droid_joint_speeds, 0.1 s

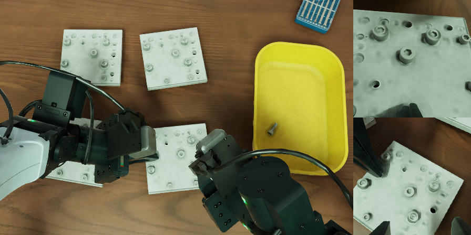R joints 39 62 31 -12 -1 0, 250 -59 129, 54 45 -71, 63 -78 -1, 39. L joints -17 105 47 -14 52 60, 280 38 48, -2 -80 -60, -99 -6 11, 0. Camera 142 4 712, 30 -2 -95, 0 -100 2

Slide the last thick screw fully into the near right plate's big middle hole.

[-0.12, -0.24, -0.03, -0.21, -0.08, -0.08, 0.60, 0.02, 0.00, 0.01, -0.06, 0.02, 0.02, 1.00]
